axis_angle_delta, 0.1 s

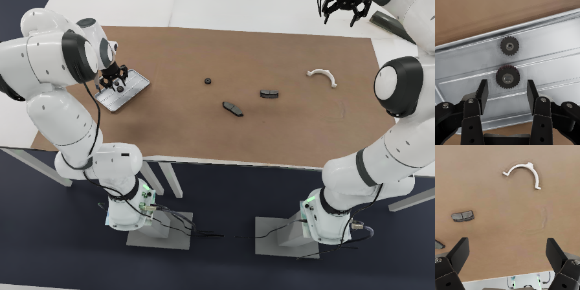R 558 -365 350, -5 -2 -100, -15 -99 3, 88. L 468 539 35, 0 0 -100, 65 -76 0, 51. Camera -285 29 969, 45 2 -89, 6 -100 1

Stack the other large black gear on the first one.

left position: 0.2 0.1 -1.2; rotation: 0.38 0.87 0.32 0.1
